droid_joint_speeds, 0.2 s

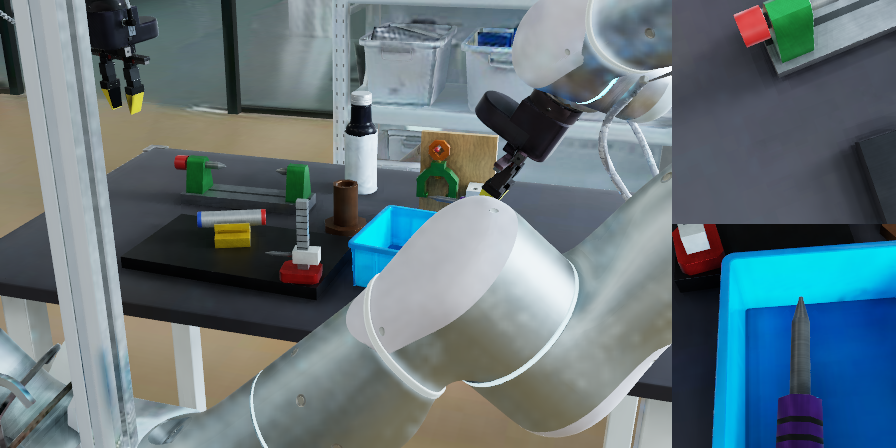R joints 13 -6 -2 132 -26 47 -47, 504 -293 152, 10 47 -87, 97 -23 -1, 16. L joints -21 -26 23 88 35 21 9, 620 332 220, 8 -3 -100, -38 -93 0, 43. Camera -563 -394 560, 88 27 -39, 29 -96 -1

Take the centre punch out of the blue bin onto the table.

[-0.18, 0.37, -0.13, 0.05, 0.01, -0.09, -0.16, 1.00, 0.00, 0.00, 0.00, 0.00, 0.00, 0.00, 0.00, 0.48]
